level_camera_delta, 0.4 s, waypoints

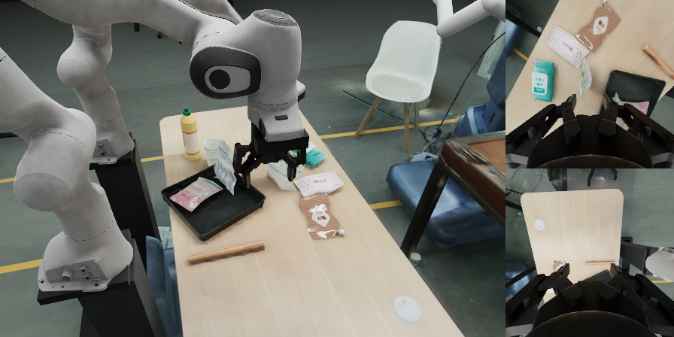R 34 491 562, 0 100 0, -97 0 -22, 85. L 74 666 1020, 0 100 -1, -61 -1 -79, 55. Camera 909, 0 63 77, 100 0 0

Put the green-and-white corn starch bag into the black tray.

R500500500500500500500 L537503501501490500499
